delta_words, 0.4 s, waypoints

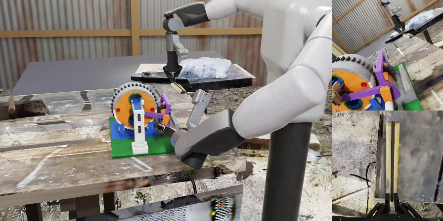R 32 498 1691, 2 99 -12, -95 -2 -32, 7. L -1 488 1102, -30 20 93, 85 50 16, 33. Camera 531, 0 36 93, 100 0 0

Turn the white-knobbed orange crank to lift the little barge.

R right 0 close 1 L left 3 down 2 away 4 tipaway 0 close 33
